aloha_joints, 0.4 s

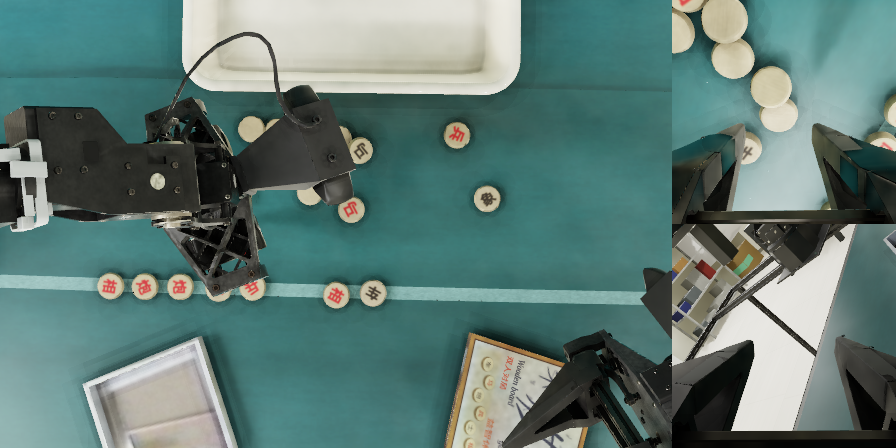R joints 25 11 73 -1 -84 45, -149 -146 139, -42 91 0, 65 30 -70, 44. L joints 8 12 28 1 48 -14, 51 110 39, 1 -3 -100, -93 -38 0, 36. Camera -10 2 863, 5 1 -100, 2 -100 -1
[0.143, 0.213, 0.485, 0.009, 0.838, -0.247, 0.59, 0.440, 0.193, 1.282, -0.010, -1.470, 0.789, 0.73]

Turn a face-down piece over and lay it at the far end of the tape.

[0.143, 0.258, 0.488, 0.004, 0.812, -0.245, 0.60, 0.440, 0.193, 1.282, -0.010, -1.470, 0.789, 0.74]
